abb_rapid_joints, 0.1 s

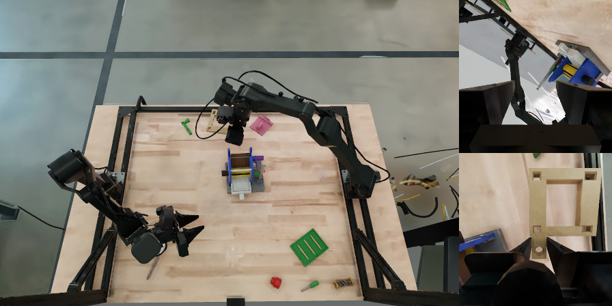R joints -28 139 127 -68 -6 -15, 226 -1 85, -1 20 -98, 98 -21 -5, 24. L joints -47 99 30 39 -65 -64, -136 122 120, 35 -92 -20, 71 40 -58, 51. Camera -302 28 1027, 42 -1 -91, 0 -100 1
T_ROB_R: MoveAbsJ [-28.2,139.1,127.3,-68.4,-6.1,-15.0], vmax, fine, tool0;
T_ROB_R: g_MoveTo 24.0;
T_ROB_L: MoveAbsJ [-46.7,99.3,30.3,38.8,-64.9,-63.7], vmax, fine, tool0;
T_ROB_L: g_MoveTo 51.2;

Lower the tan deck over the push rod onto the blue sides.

T_ROB_R: MoveAbsJ [-28.3,138.0,129.2,-71.8,-6.3,-14.0], vmax, fine, tool0;
T_ROB_R: g_MoveTo 0.0;
T_ROB_L: g_MoveTo 51.9;
